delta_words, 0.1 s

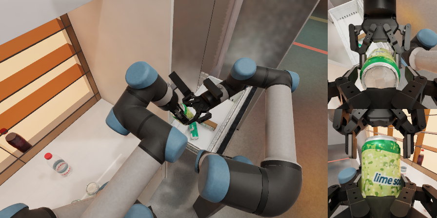R 79 619 441, -86 25 -45, -47 0 88, 62. L 63 577 429, 44 87 23, 47 0 -88, 85. Camera 1313, 0 79 61, 100 0 0

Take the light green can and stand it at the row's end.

R left 3 up 7 near 2 tipaway 0 close 40 L right 0 close 1
